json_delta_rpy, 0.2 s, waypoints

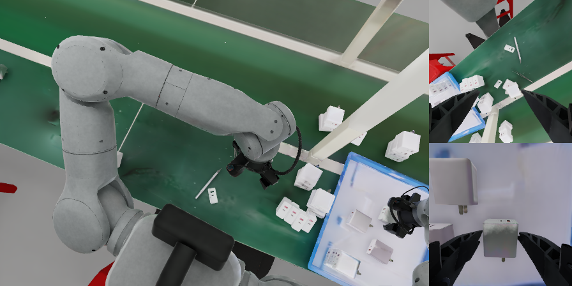R 394 -531 30, 0 3 -100, 100 -10 0, 70. L 272 -45 263, -4 -7 -100, 49 87 -9, 78. Camera 79 -28 1014, 26 14 -95, 46 -89 0

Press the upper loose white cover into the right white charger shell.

{"right": {"position": {"x": 0.6, "y": -0.1, "z": 3.6}, "rotation": {"roll": -0.1, "pitch": 0.1, "yaw": 0.1}, "grip": 0.90}, "left": {"position": {"x": 0.1, "y": 0.3, "z": -0.2}, "rotation": {"roll": 0.0, "pitch": 0.1, "yaw": 0.0}, "grip": 1.00}}
